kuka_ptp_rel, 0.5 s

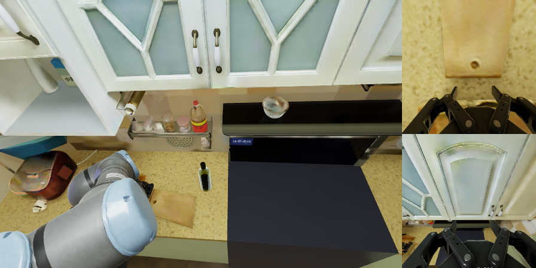R joints -117 -60 -128 -29 113 -17, 370 -528 1194, 84 1 -55, 1 -100 0, 87. L joints -51 -220 -32 -18 90 136, 511 544 33, 0 0 -100, -99 12 -1, 88. Camera -2 -1 1292, 64 14 -76, 9 -99 -11

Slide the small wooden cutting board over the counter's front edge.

L: PTP_REL {A1 -0.30, A2 -5.49, A3 9.55, A4 -4.06, A5 0.00, A6 -0.30}
